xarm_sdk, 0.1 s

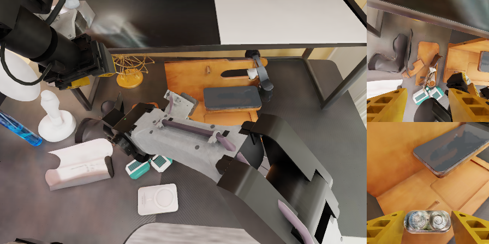R 354 25 84, 72 -47 -52, -55 -83 -1, 51. L 351 213 251, 42 -13 -90, 24 -94 24, 47. Camera 61 2 552, 52 6 -85, 7 -100 -3
right.set_servo_cartesian([353.7, 25.5, 83.7, -179.0, -58.7, -34.3])
right.set_gripper_position(463)
left.set_servo_cartesian([351.2, 212.6, 250.7, 164.9, -21.2, 20.0])
left.set_gripper_position(426)

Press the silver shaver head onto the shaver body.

right.set_servo_cartesian([356.0, 26.1, 89.1, -177.9, -60.1, -35.1])
right.set_gripper_position(362)
left.set_servo_cartesian([351.3, 212.6, 250.8, 164.9, -21.3, 20.0])
left.set_gripper_position(432)
